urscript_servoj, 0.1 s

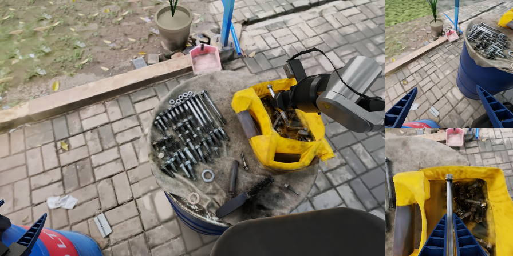R joints -56 -74 44 -101 114 -68 125, 502 -284 101, 47 7 -88, 14 -99 0, 10. L joints 33 39 70 -130 -73 -81 -56, 245 410 211, 76 -31 -58, -39 -92 -1, 101. Camera 139 51 732, 44 -6 -89, -14 -99 0
servoj([-0.9771, -1.2919, 0.7606, -1.7673, 1.9818, -1.1783, 2.1811]) # right
rq_move(230) # right
servoj([0.5803, 0.6862, 1.2168, -2.2603, -1.2811, -1.4142, -0.9823]) # left
rq_move(0) # left

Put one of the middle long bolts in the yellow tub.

servoj([-0.8895, -1.2771, 0.7895, -1.7471, 2.0515, -1.0859, 2.1910]) # right
rq_move(255) # right
